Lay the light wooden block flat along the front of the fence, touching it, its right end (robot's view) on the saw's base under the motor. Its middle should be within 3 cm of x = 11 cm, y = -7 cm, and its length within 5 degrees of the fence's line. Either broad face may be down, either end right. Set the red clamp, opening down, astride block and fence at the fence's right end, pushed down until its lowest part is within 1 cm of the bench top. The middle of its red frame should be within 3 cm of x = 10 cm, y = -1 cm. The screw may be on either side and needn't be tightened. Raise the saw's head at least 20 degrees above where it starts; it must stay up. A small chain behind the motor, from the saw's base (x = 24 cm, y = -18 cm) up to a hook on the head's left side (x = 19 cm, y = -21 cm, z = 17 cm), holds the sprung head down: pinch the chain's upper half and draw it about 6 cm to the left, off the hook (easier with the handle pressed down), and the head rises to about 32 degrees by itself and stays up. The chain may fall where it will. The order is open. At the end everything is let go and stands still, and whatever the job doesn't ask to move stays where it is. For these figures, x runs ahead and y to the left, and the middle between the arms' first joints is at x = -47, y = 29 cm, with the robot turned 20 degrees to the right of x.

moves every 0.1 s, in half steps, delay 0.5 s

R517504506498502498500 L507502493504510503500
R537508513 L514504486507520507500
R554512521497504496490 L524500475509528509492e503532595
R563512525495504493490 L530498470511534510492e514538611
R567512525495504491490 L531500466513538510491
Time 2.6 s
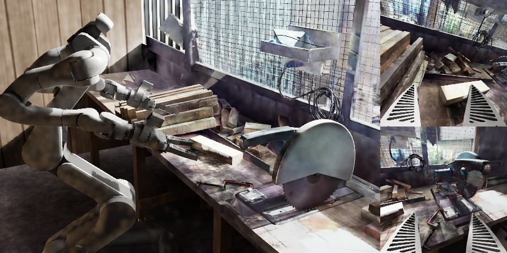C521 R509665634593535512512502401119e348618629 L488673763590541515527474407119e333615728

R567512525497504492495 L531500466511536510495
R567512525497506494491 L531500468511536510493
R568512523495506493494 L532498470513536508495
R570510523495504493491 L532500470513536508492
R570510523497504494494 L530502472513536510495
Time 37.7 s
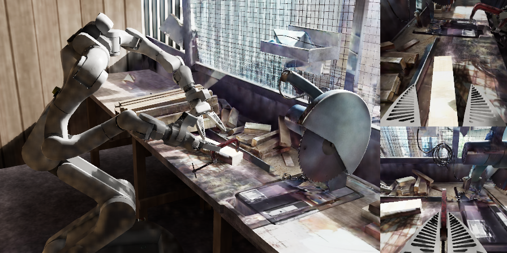C521 R532673658581542540544500410014e384655626 L534693733544575450422505438119e436580811

L500532500
L502518500500500498481
L502508502500500498484
L502502502502500500494
hold
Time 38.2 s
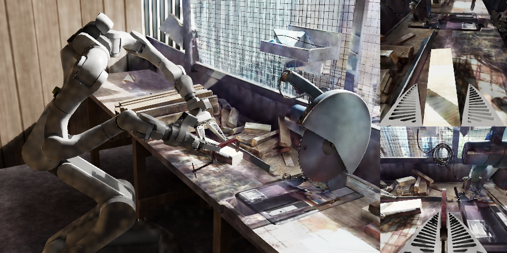C521 R532673658581542540544500410014e384655626 L535704732543575450421506439108e441584809

hold
hold
hold
L502500502500500500472
L502498500500500498472
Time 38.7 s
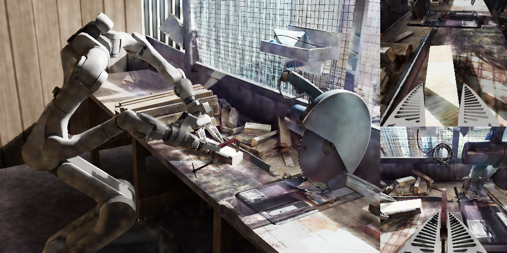C521 R532673658581542540544500410014e384655626 L535707732544575450421506440088e443585809

L500498498500500500481
L500498500500500500481
L500500500500500500481
hold
hold
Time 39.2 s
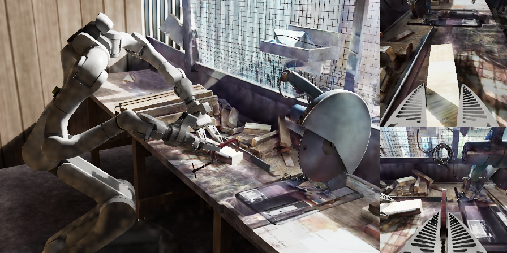C521 R532673658581542540544500410014e384655626 L535707732544575450421506439081e443585809

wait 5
L500492500
L500484500
L502476500
L504470499
L506468499
L506468499
L506478499
L504486499
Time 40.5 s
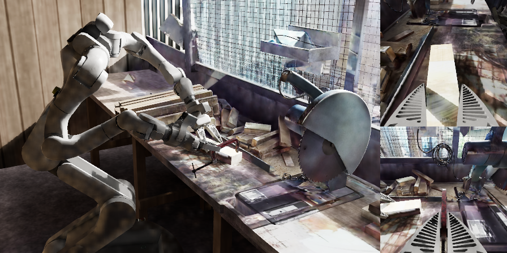C521 R532673658581542540544500410014e384655626 L534706732543576451421506440081e442584809

L502492498
L504494499
L504494499
L504494499
L504496499
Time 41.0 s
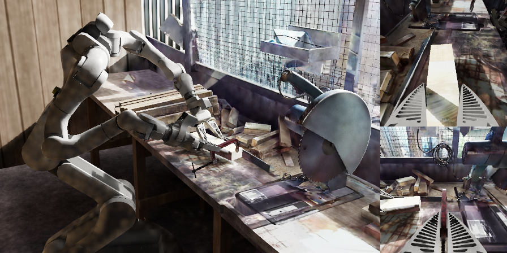C521 R532673658581542540544500410014e384655626 L534701733543576451421506440081e440582810

hold
hold
L520498474498502498490
L537500450498504498490
L527500461
L523504461502506500490
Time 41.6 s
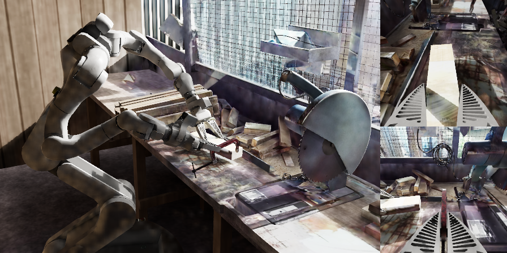C521 R532673658581542540544500410014e384655626 L535700732543575451421506439081e441582809

L535504450502506502490
L540504441500506500490
L540506441500506500490
L538508439500506500490
L538504439502508500490e549522462
L536508440502508502490e546524460
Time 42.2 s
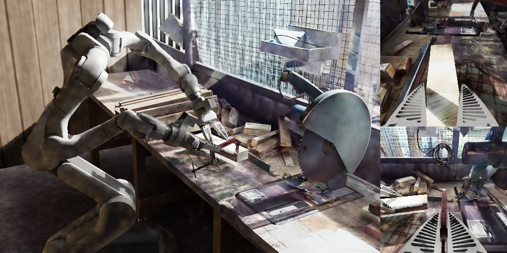C521 R532673658581542540544500410014e384655626 L543699722542575448418506442081e450583805

L532518442502506502490
L530518443502506502490
L538506439500506500490
L539506437500506502490
L536506438500506502490
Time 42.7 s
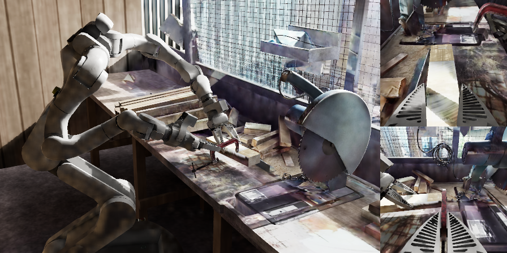C521 R532673658581542540544500410014e384655626 L555698707540574446416507447081e464586795

L536506438500508500490
L539506437500508500490
L541502437500506500490e533522436
L541504437500506500490e529524431
L532518442502506502490
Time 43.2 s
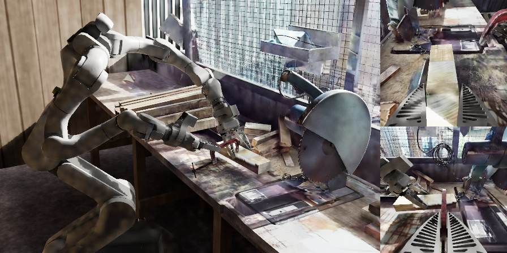C521 R532673658581542540544500410014e384655626 L565699693537575445413506451081e474589783

L527518449502506500490
L528510453
L523514463
L516516470
L511514475
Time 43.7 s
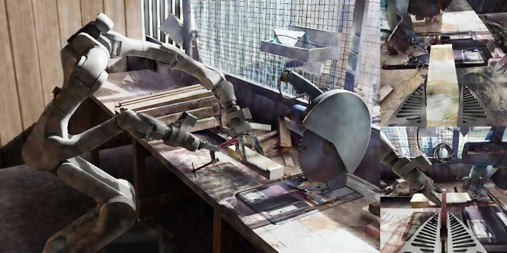C521 R532673658581542540544500410014e384655626 L575701679533575443411506455081e482592767

L508510483
L508510489
L509510493
L509510495
L507510495
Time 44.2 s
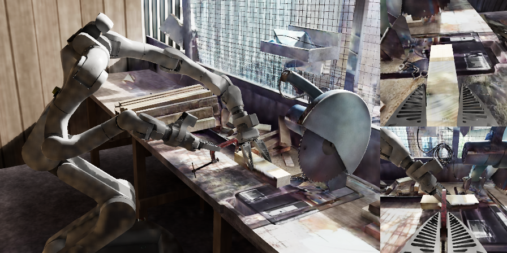C521 R532673658581542540544500410014e384655626 L581703671533575442410506456081e486595754

L507510495
L507512495
L504510497
L500508498
L498506498
